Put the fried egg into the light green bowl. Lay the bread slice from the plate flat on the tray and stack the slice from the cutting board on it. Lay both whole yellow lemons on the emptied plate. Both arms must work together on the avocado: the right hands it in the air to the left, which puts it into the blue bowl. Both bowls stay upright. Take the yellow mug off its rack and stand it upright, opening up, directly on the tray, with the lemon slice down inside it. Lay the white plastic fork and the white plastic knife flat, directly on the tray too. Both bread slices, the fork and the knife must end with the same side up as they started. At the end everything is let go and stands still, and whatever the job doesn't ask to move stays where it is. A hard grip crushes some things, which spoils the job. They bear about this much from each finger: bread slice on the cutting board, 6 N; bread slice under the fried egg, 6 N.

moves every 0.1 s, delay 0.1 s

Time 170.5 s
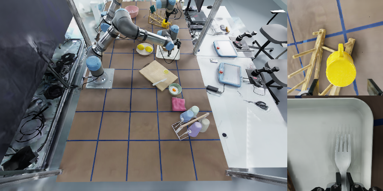C561 R564748519500600500487500401013 L561719644499586551481550415078

R499504499
R499503499
R499502499
hold
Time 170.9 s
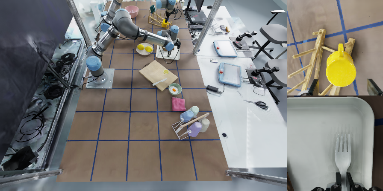C561 R564749519500600500487500401013 L561719644499586551481550415078

hold
hold
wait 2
R500499500500500500514
R500498500500500500511
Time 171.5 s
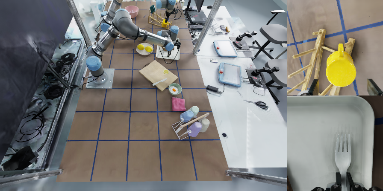C561 R563750519500600500487500401013 L561719644499586551481550415078

R500492500500500500511
R500486500500500500511
R501480500
R502474501
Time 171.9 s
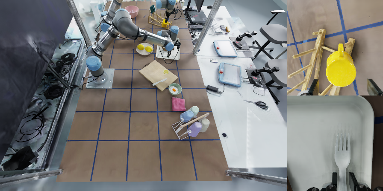C561 R563750519499600500487500401024 L561719644499586551481550415078

R502476501
R502481501
R501487501
R501491501
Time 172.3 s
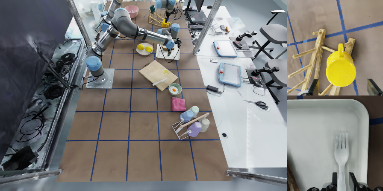C561 R563745519499600500487500401023 L561719644499586551481550415078

R501493501
R501495501
R501495501
R501496501
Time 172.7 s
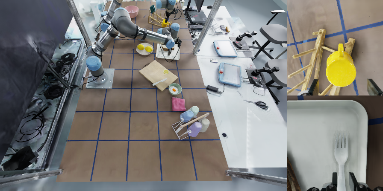C561 R563744519499600500487500401023 L561719644499586551481550415078

R501496501
R501496501
R501496501
R501496501
R501496501
R501497501
R501498500
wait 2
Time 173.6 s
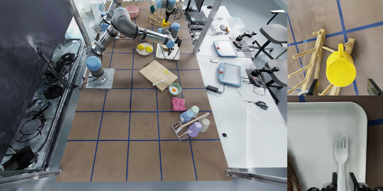C561 R563743519500600500487500401023 L561719644499586551481550415078

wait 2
R500501497
R500500487500497500500
R500498471500495500500
R499496451500492501500
R497494432500488501500
R494492415500485501500
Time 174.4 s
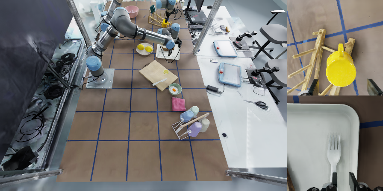C561 R564742513500600500491500400023 L561719644499586551481550415078

R489491400500483500500
R483491390500481500500
R475491382500479500500
R467492379500478500500
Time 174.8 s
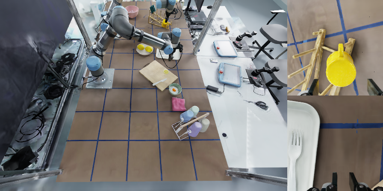C561 R562739491500600500505500400023 L561719644499586551481550415078

R460493379500477500500
R453494383500477500500
R448495389500477500500
R445497398500478500500
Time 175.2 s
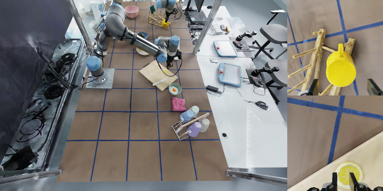C561 R554737462500600500523500403023 L561719644499586551481550415078

R445498409500479500500
R447499422500481500500
R451500435500484500500
R459501449500487500500
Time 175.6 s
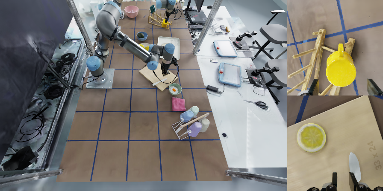C561 R543736441500600500538500408023 L561719644499586551481550415078

R469501464500491500500
R479502477500494500500
R487502487500497500500
R493502493
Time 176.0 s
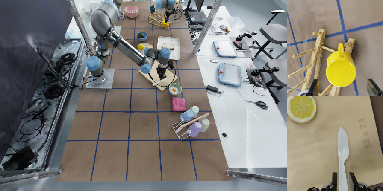C561 R534736429500600500548500412023 L561719644499586551481550415078

R496501497
R498501499
hold
hold
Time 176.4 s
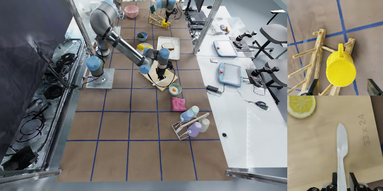C561 R533736428500600500549500413023 L561719644499586551481550415078

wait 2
R499506499500500500527
R500509499500500500527
R500513499500500500527
R500515500500500500527
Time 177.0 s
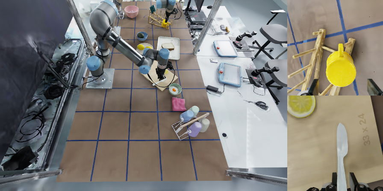C561 R533737428500600500549500413031 L561719644499586551481550415078

R500516500500500501512
R499515500
R499514500
R499511500
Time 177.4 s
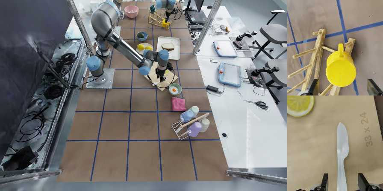C561 R533740428500600500549500413051 L561719644499586551481550415078

R500510500
R500509500
R500509500
R500509500
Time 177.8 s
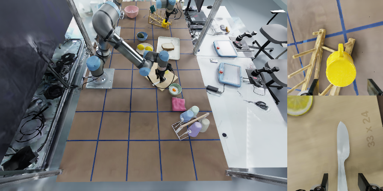C561 R533742428500600500549500413051 L561719644499586551481550415078

R500508500
R500508500
R499507500
R499507500
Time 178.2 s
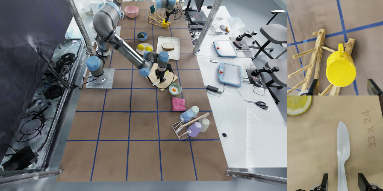C561 R533744428500600500549500413051 L561719644499586551481550415078

R499506500
R500506500
R500506500
R500506500
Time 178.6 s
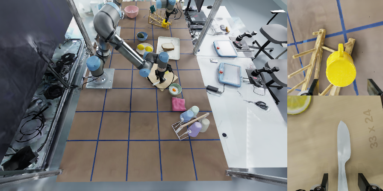C561 R533745428500600500549500413051 L561719644499586551481550415078

R500506500
R499506500
R499506500
R499506500
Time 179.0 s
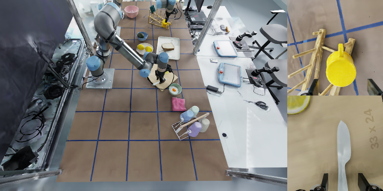C561 R533746428500600500549500413051 L561719644499586551481550415078

R500506500
R500505500
R500504500
R500503500
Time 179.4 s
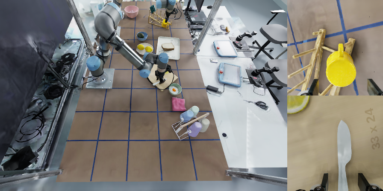C561 R533747428500600500549500413051 L561719644499586551481550415078

R499502500
R499502500
hold
hold
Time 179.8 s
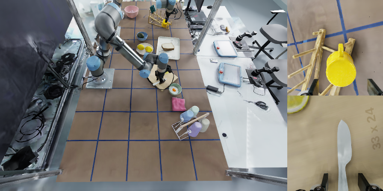C561 R532748428500600500549500413051 L561719644499586551481550415078

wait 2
R500500501500500500460
R501500501500500500460
R501500501500500500460
hold
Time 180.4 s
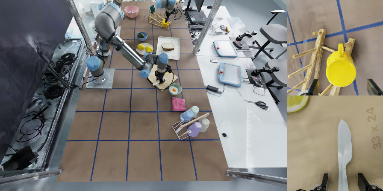C561 R532748428499600500549500413043 L561719644499586551481550415078

R501500500500500500466
R500500501501500500480
R500497500501500500486
R500497500501500500486
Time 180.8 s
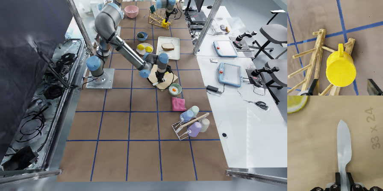C561 R533748428500600499548500413014 L561719644499586551481550415078

R500498500501500500486
R500498500
R500498500
R501498500
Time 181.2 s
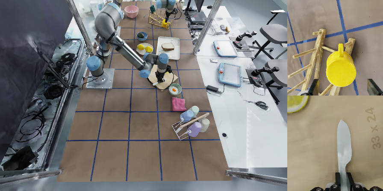C561 R532748428499600500548500413014 L561719644499586551481550415078

R501498500
R501498500
R501498500
R501492500
R501486500
R501480500
R500478500
R500483500
R500488500
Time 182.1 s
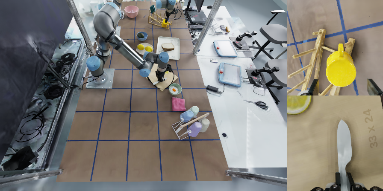C561 R532744428499600500548501413014 L561719644499586551481550415078

R501493499
R501495499
R501497499
R501498499
